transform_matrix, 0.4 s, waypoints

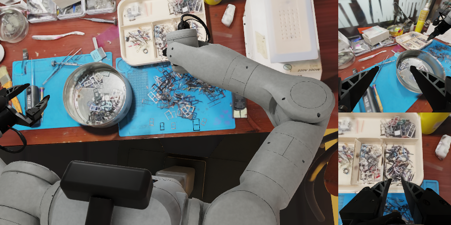R 463 -31 37, 33 7 -94, 21 -98 0, 30. L 252 400 176, 74 -31 -59, -38 -92 1, 82. Camera 135 -145 1019, 11 15 -98, 11 -98 -14
right matrix: 0.920 0.211 0.332 0.463 0.199 -0.978 0.070 -0.031 0.339 0.002 -0.941 0.037; gripper: 0.030
left matrix: 0.553 -0.381 0.741 0.252 -0.218 -0.925 -0.312 0.400 0.804 0.011 -0.594 0.176; gripper: 0.082

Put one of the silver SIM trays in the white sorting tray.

right matrix: 0.917 0.213 0.337 0.444 0.200 -0.977 0.074 -0.035 0.345 0.000 -0.938 0.080; gripper: 0.031
